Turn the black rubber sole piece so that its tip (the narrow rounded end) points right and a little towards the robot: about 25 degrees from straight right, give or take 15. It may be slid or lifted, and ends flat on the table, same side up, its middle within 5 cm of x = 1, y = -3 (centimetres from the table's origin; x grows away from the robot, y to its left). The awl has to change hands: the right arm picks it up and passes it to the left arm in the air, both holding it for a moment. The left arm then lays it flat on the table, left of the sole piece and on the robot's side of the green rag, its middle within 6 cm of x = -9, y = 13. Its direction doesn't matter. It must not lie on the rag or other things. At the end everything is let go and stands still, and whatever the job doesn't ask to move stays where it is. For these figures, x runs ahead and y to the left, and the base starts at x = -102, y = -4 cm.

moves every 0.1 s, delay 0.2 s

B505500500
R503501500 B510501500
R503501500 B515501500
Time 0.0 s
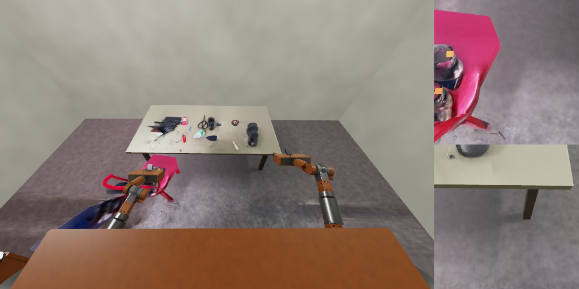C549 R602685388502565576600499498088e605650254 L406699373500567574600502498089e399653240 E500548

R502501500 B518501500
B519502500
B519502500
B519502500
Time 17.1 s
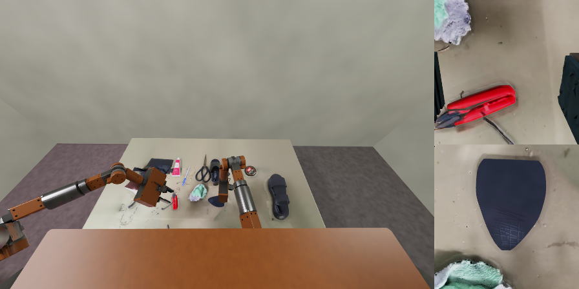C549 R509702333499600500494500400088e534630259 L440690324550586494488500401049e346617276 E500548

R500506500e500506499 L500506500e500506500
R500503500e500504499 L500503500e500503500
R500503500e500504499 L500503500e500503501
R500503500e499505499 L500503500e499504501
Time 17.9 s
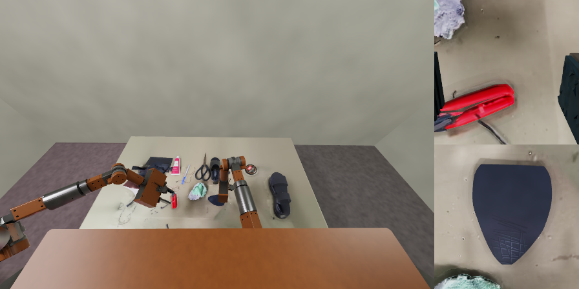C549 R509702333499600500493500400088e535630260 L440691324550586494488500401049e346617276 E500548

R500503500e500504499 L500503500e499503500
R500503500e499505499 L500503500e499504501
R500503500e499506499 L500503500e499504501
R500503500e498506499 L500503500e498505501
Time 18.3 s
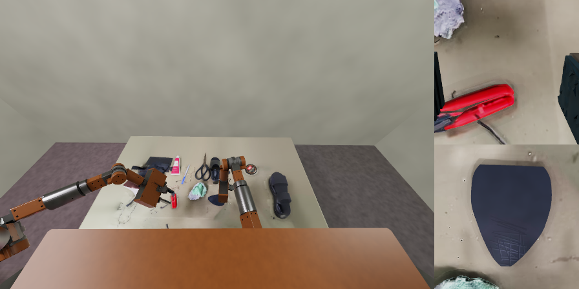C549 R509703333500600499494499400088e535630260 L440691324550586494488499401049e346617276 E500548

R500504500e499505499 L500504500e500505501
R500503500e500504499 L500503500e500503500
R500503500e499504499 L500503500e500503501
R500503500e499505499 L500503500e499504501
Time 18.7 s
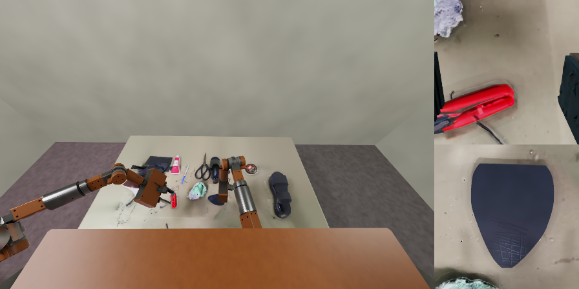C549 R509702333499600500493500400088e535630260 L440691324550586494488499401049e346617276 E500548

R500503500e499506499 L500503500e499504501
R500503500e498506499 L500503500e498505501
R499502500e499504499 L500502500e500504501
R500501500e500502499 Le500501500
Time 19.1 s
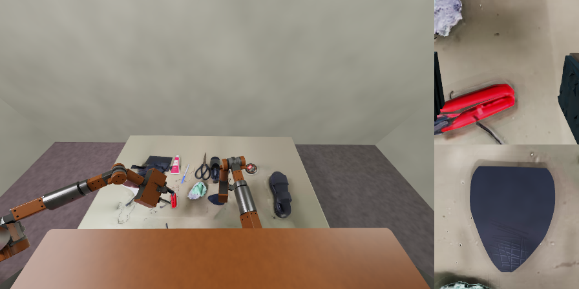C549 R509702333499600500493500400088e535630260 L440691324550586494488499401049e346617276 E500548

Re500502499 Le500501501
Re500502499 Le500501501
Re499501499 Le500501501
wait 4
R497508500
R494516500
R493526500
R492534500e515508510
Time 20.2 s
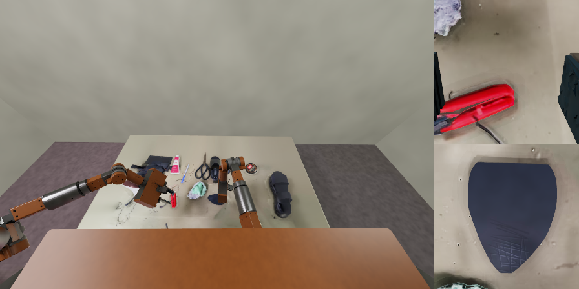C549 R508703333499600500494500400088e535630260 L440691324550586494488500401049e346617276 E500548

R495531499e517509511
R500526501
R500518501
R500511500
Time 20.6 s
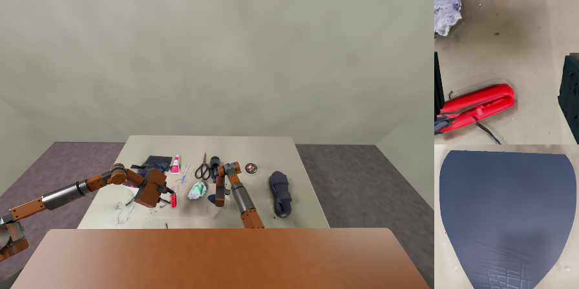C549 R505717333500600499494499400088e539632263 L440691324550586494488500401049e346617276 E500548

R500505500
Re505504500
Re504504500
hold
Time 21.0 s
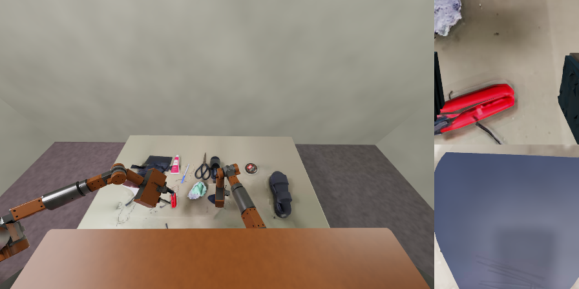C549 R504720334499600500494500400088e540632265 L440691324550586494488500401049e346617276 E500548

hold
hold
R500502500
R500503500
R500503500
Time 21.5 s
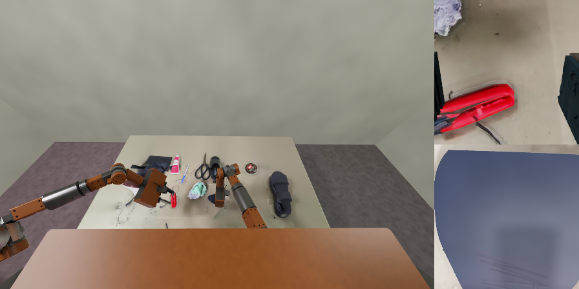C549 R504721334499600500494500400088e541633265 L440691324550586494488500401049e346617276 E500548

R500503500
R500503500
R500503500e507505502
R500503500e508505503
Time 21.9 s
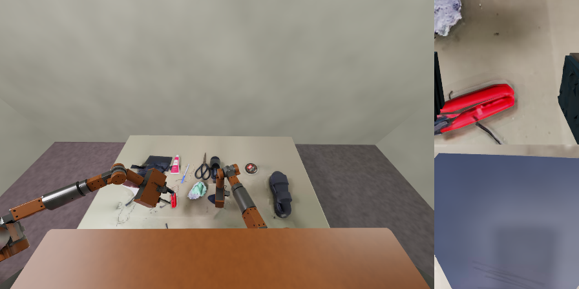C549 R505722333500600499494499400088e542633266 L440691324550586494488500401049e346617276 E500548

R502504501
R501503500
R500500500
hold
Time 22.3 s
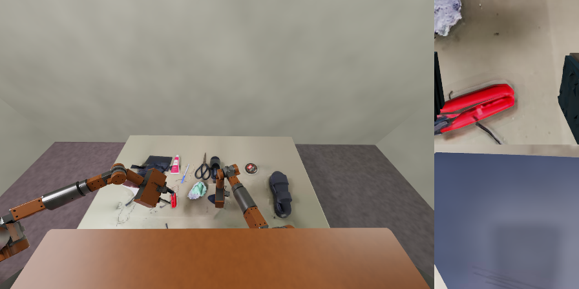C549 R504723333499600500494500400088e543634267 L440691324550586494488500401049e346617276 E500548

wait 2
R500500500500500500465
R500500500500500500465
R500500500500500500475
R500500500500500500486
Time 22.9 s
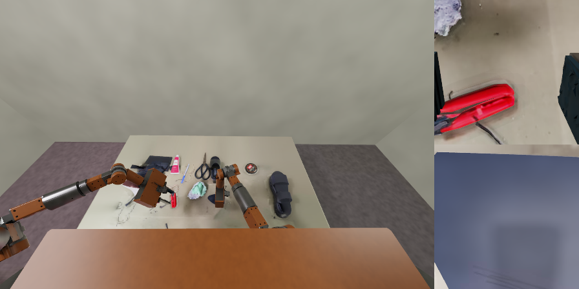C549 R504723334499600500494500400073e543634267 L440691324550586494488500401049e346617276 E500548

R500500500500500500486
R500501501500500500486
hold
R501496501500496500490
R502492501500493500490
R506493506500478500490
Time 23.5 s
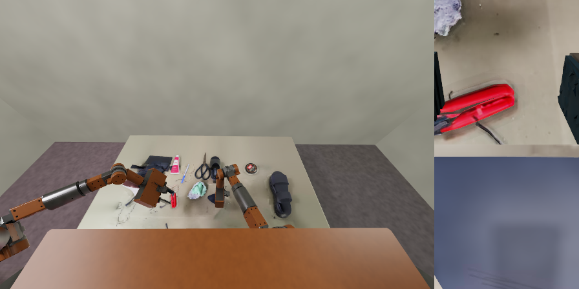C549 R504722333499600499495499400068e544634267 L440691324550586494488500401049e346617276 E500548

R509494509500463500490
R511497512501459500490
R509500511501459500490
R509501510500459499490
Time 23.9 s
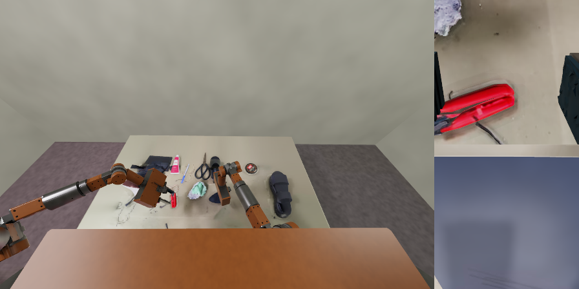C549 R507719336499600499535500406068e547635269 L440691324550586494488500401049e346617276 E500548

R508500509500460499490
R507500509501459500490e516503513
R506501508500459500490e516502513
R507501507500459499490
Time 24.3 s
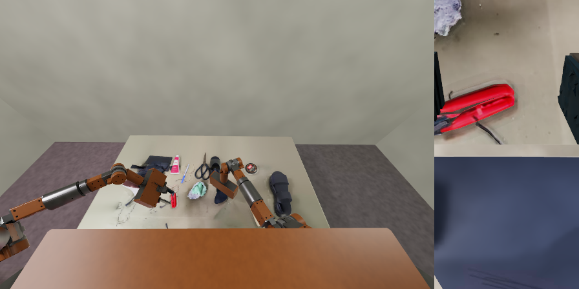C549 R509719340499600500584501446068e552635274 L440691324550586494488500401049e346617276 E500548

R505500506501459500490
R505500504500460500490
R506500503500460499490
R505500502501459500490
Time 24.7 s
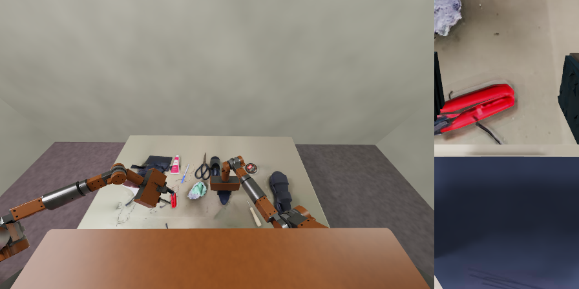C549 R511719342499600500600501507068e558636278 L440691324550586494488500401049e346617276 E500548

R505501501500459500490
R507502500500459499490
R507502499500460500490
R506505499500469500490
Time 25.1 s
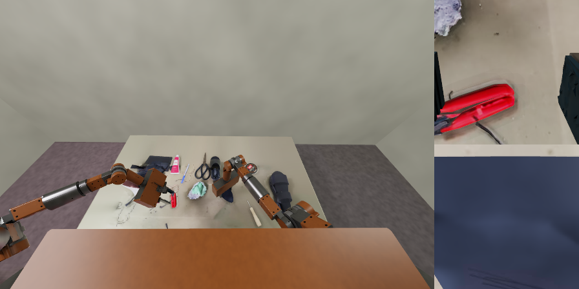C549 R513719342499600500576501565068e562637281 L440691324550586494488500401049e346617276 E500548

R505508500501479499490
R503508499500488500490
R502506499500495500490
R501503500
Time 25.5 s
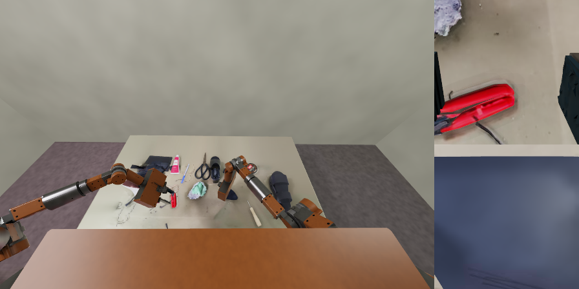C549 R515721341500600500543500590068e566637282 L440691324550586494488500401049e346617276 E500548

hold
hold
hold
R500500500500500500515
R500500500500500500515
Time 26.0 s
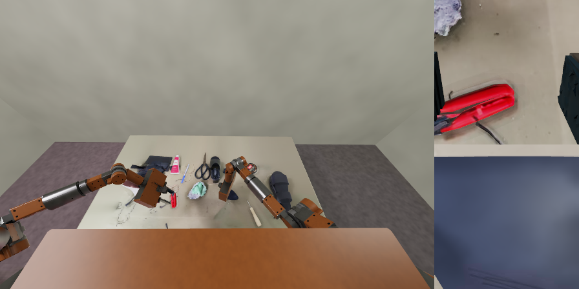C549 R516722341500600500541500591068e566638282 L440691324550586494488500401049e346617276 E500548

R499500500500500500511
hold
R500490500
R500480500
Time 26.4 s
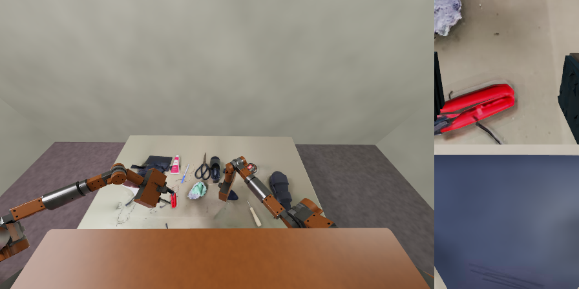C549 R516722341500600500540500591082e567638282 L440691324550586494488500401049e346617276 E500548

R505465495501503502500
R511452490502507504500
R525467478505515509500
R536486466507521512500
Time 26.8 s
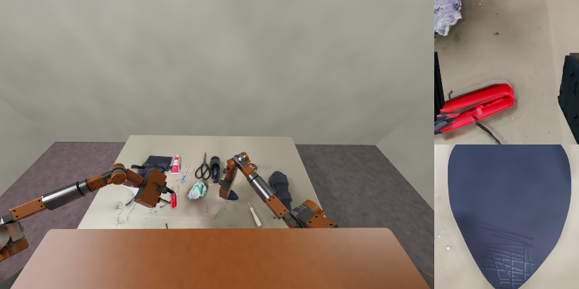C549 R517709340498600502543499590082e570640278 L440691324550586494488500401049e346617276 E500548

R544498457508523512500
R544501457510524511500
R545503456510524510500
R544503456511523510500
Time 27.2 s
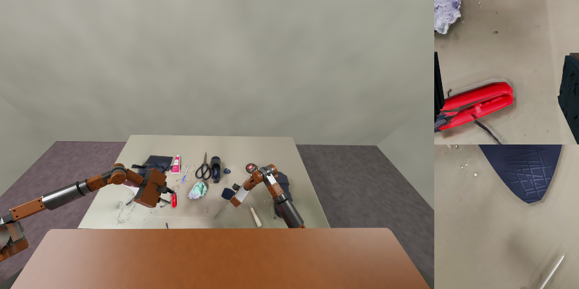C549 R531702327484597516569500573082e587651253 L440691324550586494488500401049e346617276 E500548

R544508456511523508500
R543512455511523506500
R528522467507515504500
R514530480502507501500
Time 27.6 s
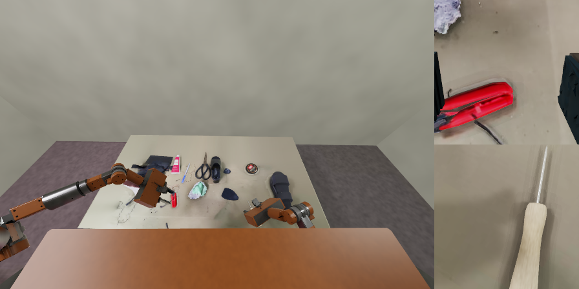C549 R549703311480589541590500544082e601651216 L440691324550586494488500401049e346617276 E500548

R506518492
R502505497
hold
hold
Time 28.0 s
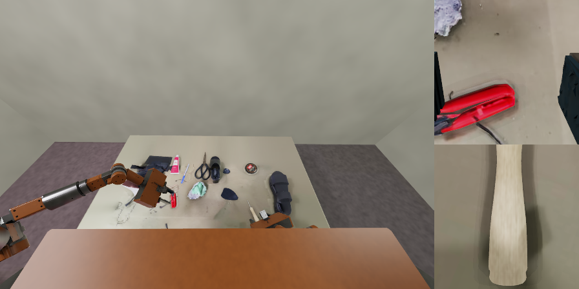C549 R555711303483587546594501534082e605646200 L440691324550586494488500401049e346617276 E500548

hold
R499505497501501501466
R499510495501502501466
R500515495500502500476
R500518496500501500488
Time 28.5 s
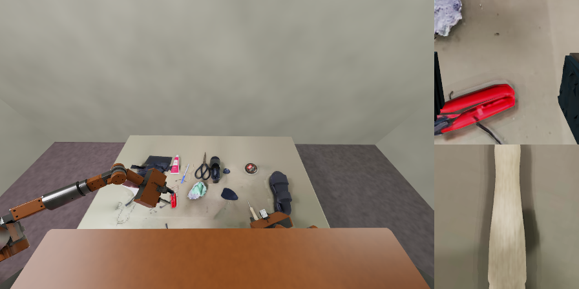C549 R555711304483586548595501533067e605646199 L440691324550586494488500401049e346617276 E500548

R499515498
R500512499
R500509500
R500506500
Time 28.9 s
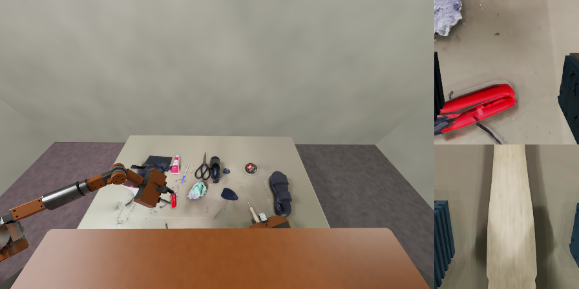C549 R555717302483586548595501531049e605645198 L440691324550586494488500401049e346617276 E500548

R500503500
hold
hold
hold
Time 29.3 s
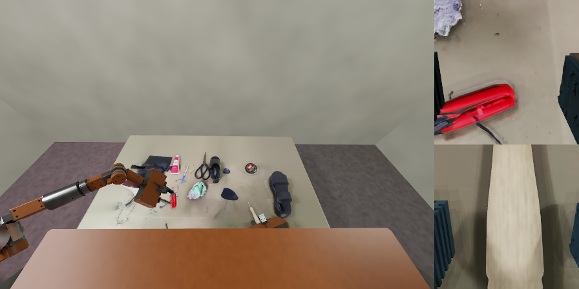C549 R555720302483586548595501531049e605645198 L440691324550586494488500401049e346617276 E500548

R500501500500500500460
R500500500500500500460
R500500500500501500468
R500501500500500500481
R500501500500500500487
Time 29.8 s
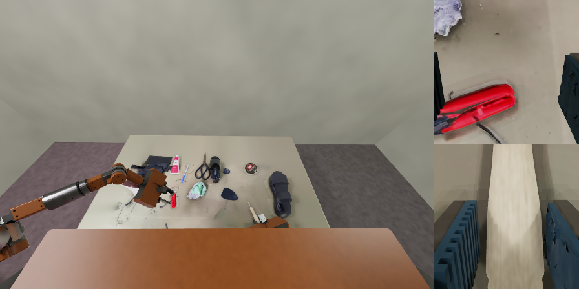C549 R555720302483586548595501531023e605645198 L440691324550586494488500401049e346617276 E500548

R501500500500500499487
R500500500500500500487
R500491500 L511498500
R500482500 L522496499500501500500
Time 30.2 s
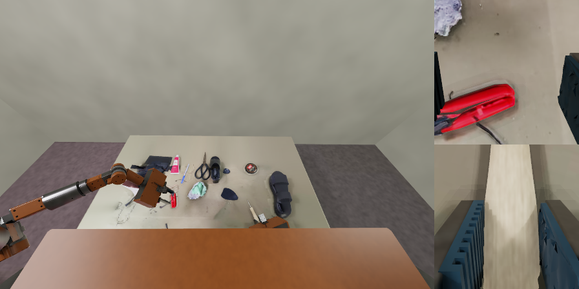C549 R555720302484586548595501531021e604645198 L440691324550586494488500401049e346618276 E500548

R499467501 L536492497
R498455502500499500490 L543490497501502500500e535528506
R481457508500487500490 L547489497e542531505
R466465514500475500490 L550488498
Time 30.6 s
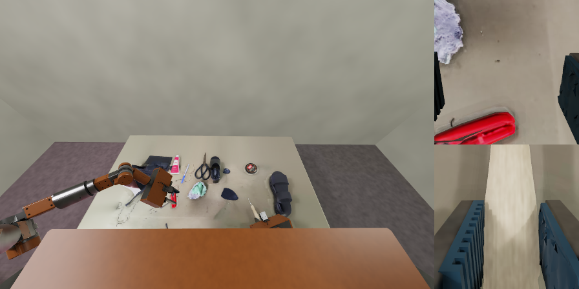C549 R554710302484586548595501531021e605646199 L450689323549587493487500401049e353622279 E500548

R460478519501470500490 L549489496500501499500
R457490520502469500490 L548490495500502500500
R457495519501469500490 L547488497e550522505
R457495518501468500490 L547488497500502499500e554523500
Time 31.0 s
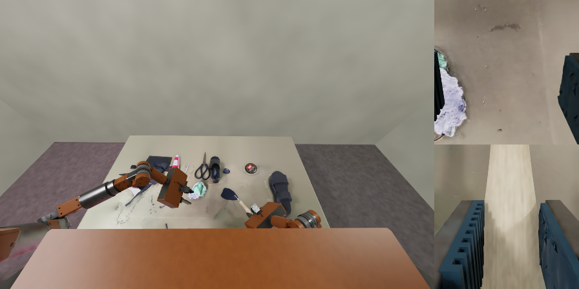C549 R542698306469586540581502559021e608650213 L467685321549587493486500401049e367631282 E500548

R457494520501468500490 L549488496
R456495519501469499490e480499565 L548489496
R466495516501476499490e479497550 L538491497500501500500e544510500
R472495512500481500490 L530492498e540511495
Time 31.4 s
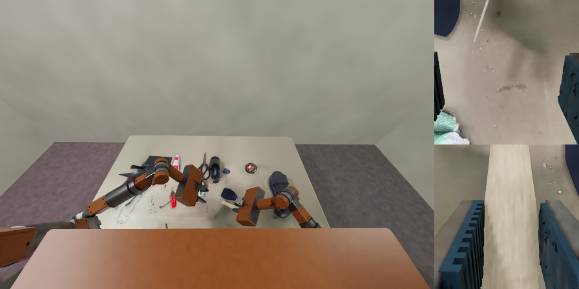C549 R524696312454586521544501590021e608652240 L487680321549587493485501401049e387638285 E500548

R486498508500490500490 L517495500
R495499504 L505499499
hold
hold
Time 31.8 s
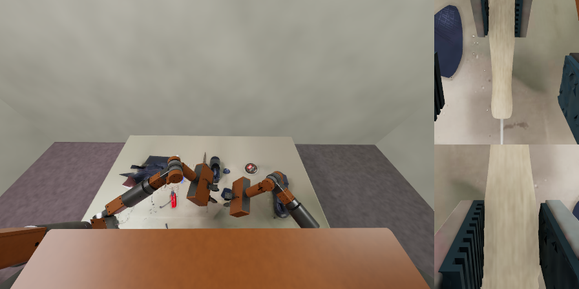C549 R512694318451586509517500599021e601651258 L500676319549587492483500401049e402640285 E500548

hold
L502508500
L503516500501501500500
L504526499
L505533499e513513478
L504530498e515513477
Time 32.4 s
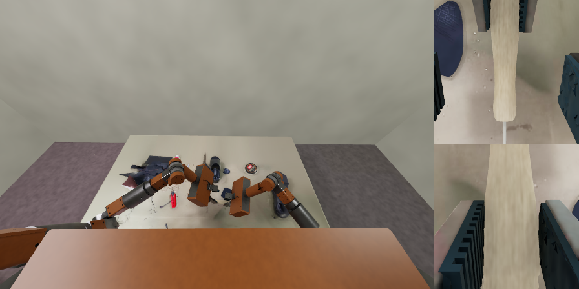C549 R512694318451586509517500599021e601651258 L500681320549587493483501401049e403641283 E500548

L505525497
L503517499
L501510500
L500505499e505504493
